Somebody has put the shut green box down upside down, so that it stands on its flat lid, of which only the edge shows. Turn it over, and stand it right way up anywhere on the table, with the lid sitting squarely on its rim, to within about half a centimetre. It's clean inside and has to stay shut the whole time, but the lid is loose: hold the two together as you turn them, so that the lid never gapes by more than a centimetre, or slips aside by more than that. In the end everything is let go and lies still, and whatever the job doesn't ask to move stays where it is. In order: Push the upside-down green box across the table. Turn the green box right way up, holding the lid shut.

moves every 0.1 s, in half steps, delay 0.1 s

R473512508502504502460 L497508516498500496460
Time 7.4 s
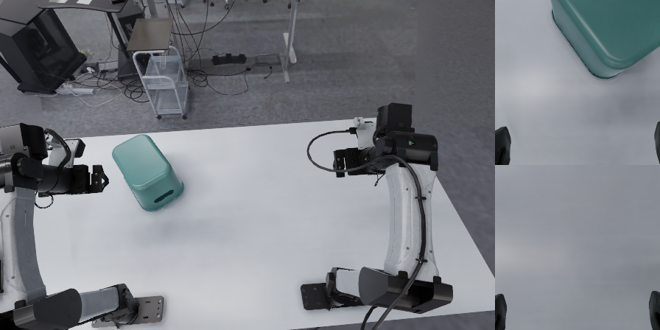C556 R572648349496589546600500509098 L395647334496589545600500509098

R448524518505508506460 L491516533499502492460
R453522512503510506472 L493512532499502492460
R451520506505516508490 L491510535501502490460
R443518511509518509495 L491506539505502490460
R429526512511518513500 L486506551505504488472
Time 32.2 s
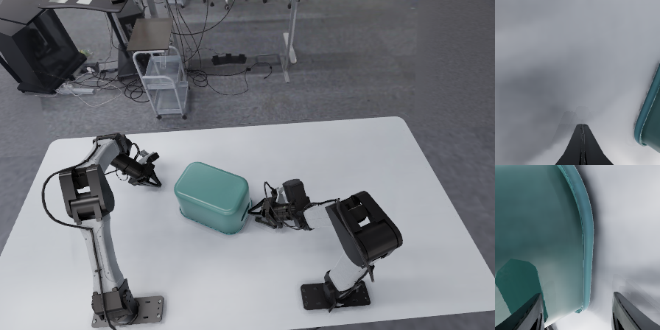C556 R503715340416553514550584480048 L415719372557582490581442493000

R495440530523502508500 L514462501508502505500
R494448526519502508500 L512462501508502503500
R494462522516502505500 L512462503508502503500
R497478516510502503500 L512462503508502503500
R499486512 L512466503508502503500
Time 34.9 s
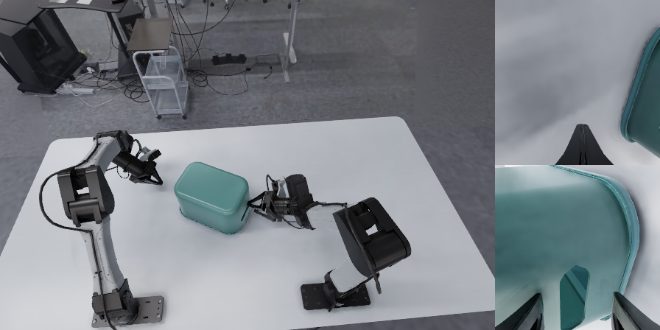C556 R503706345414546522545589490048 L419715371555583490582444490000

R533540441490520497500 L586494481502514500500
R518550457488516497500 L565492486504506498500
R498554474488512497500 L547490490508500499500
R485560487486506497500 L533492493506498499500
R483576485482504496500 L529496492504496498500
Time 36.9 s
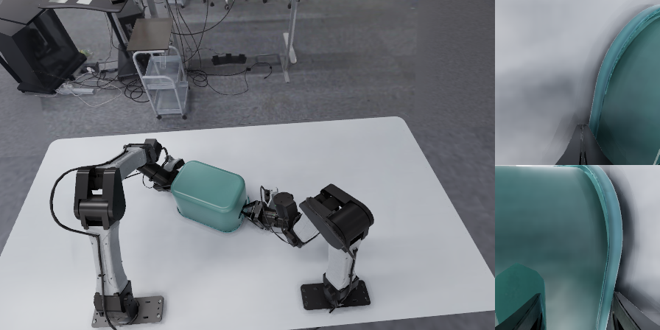C556 R494716344416540536541591494048 L437722366552585491583447484000

L504500498
R497502494 L504500498
R497502494 L504500498
R496504496490490501500 L511506493495502494500
R496508498480484500500 L517512485489502489500
R496506498478486500500 L524510482485502487500
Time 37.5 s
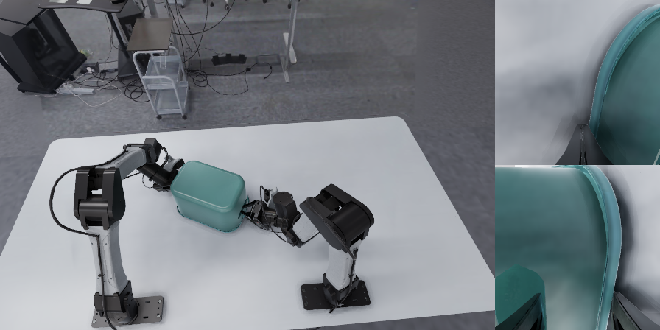C556 R494716345415542533541591491048 L437722367552585491583447484000

R496506496484490499500 L532508479485502483500
R496506496492496497500 L534508479487504483500
R497506494508492495500 L538506475487504483500
R497506492523486490500 L540506473486504481500
R497508490533484487500 L540506473486504481500
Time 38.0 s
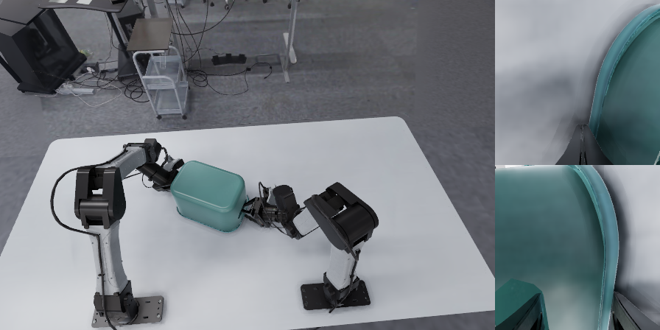C556 R494716345414544526542590487048 L437722366552585489583447485000

R495508488539482485500 L540506475488504481500
R495510490533494485500 L542506478488504481500
R495510490527504486500 L542506478488504481500
R495510490519514490500 L542506478488504481500
R497510492511520491500 L542506478487504483500
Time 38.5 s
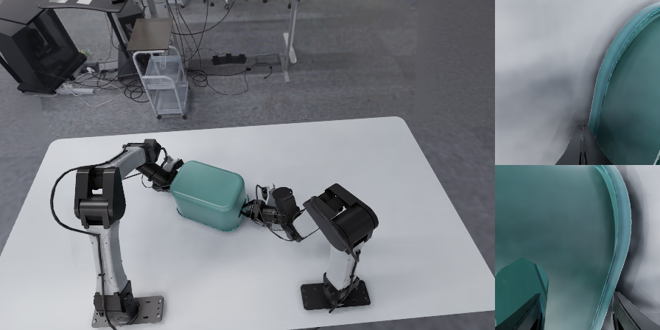C556 R494716345415543531547588504048 L436722366553584489583446486000

R497512494503524494500 L542506478489504483500
R496512496498528496500 L542506478487504483500
R498510496488528503500 L544506476488504481500
R500510496477526510500 L546504476488504481500
R500510496471518516500 L546504476488504481500
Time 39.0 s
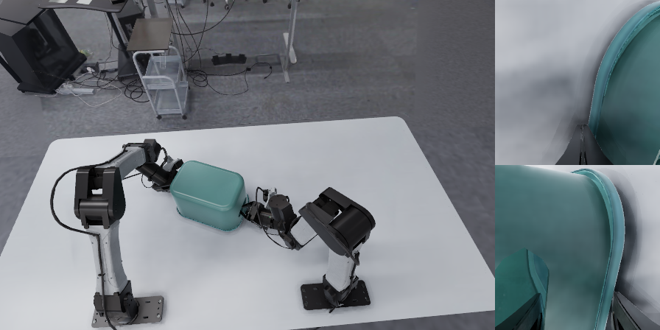C556 R494716346422544545548588498048 L436722366553584488583446486000

R499510494468510517500 L548504474488504481500
R495510490473498516500 L544504478489504483500
R493510489479488514500 L536504481491504485500
R493508491485488511500 L530504482491502487500
R493508493491490507500 L526504482491502487500
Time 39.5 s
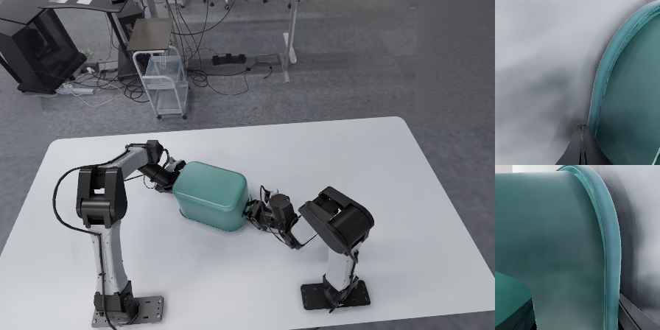C556 R493716345420543541540590484048 L440722365556582486581442486000

R495508494494494503500 L521504486493502491500
R496508498 L513504489496502496500
R498508502 L505504494
R500508502 L498506498
R502508502 L496504500
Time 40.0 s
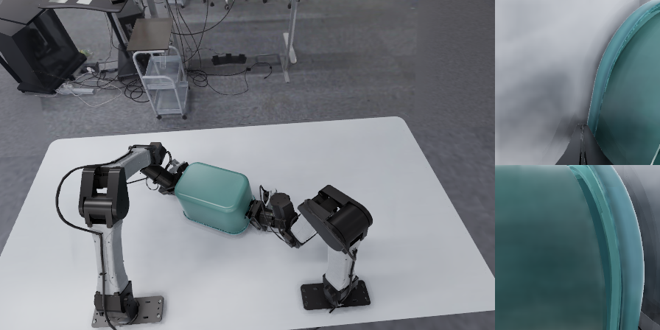C556 R492716344417542537538591484048 L443722363560578483577438488000

R502508502 L496504500
R502508502 L496504500
R504506500 L496504500
R504508498 L496504500
R504506498 L496504500
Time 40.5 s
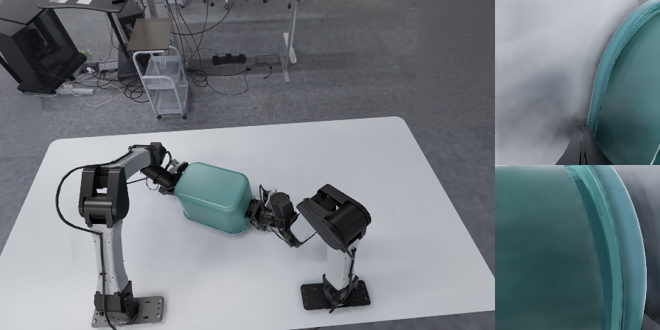C556 R492716345417541537537591483048 L443722363560578483577438488000

R504506498 L496504500
R504506498 L496504500
R504506498 L496504500
R504506498 L496504500
R502506498 L496504500
R502506498 L496504500
R502506498 L496504500
R502506498 L496504500
R502506498 L496504500
R502504498 L496504500
R502504498 L496504500
R502504498 L496504500
R502504498 L496504500
R503496492500492504500 L484494505507496509500
R505488486503484508500 L471486512513490515500
R507482485505482514500 L450464516511490515500
R508480481507482517500 L434444522507492515500
R504478478507482515500 L433436530509494513500
R498462480509484517500 L421418555519494510500
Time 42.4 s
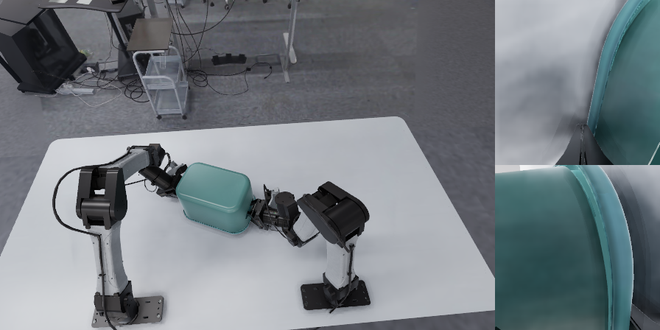C556 R494716345414537535533593484048 L441721360557580481579440490000

R491442483512486521500 L412404561522494506500
R489432487512488523500 L421412557522496504500
R489428489510490523500 L433432550520496504500
R489438489510490519500 L455460536516498503500
R491444489511492515500 L468476527512498503500
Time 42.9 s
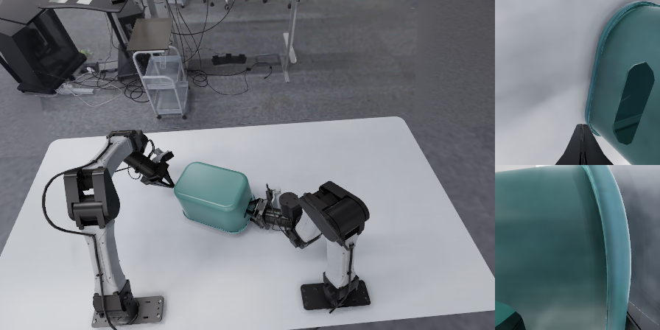C556 R494712344410529533526596487048 L430708366556581485581442488000

R491450491511492511500 L472482522510496503500
R493452491511492511500 L472480522510496503500
R493454491513492511500 L472478524510496503500
R493456491513492509500 L472478524510494503500
R493464493509492507500 L476482518508494503500
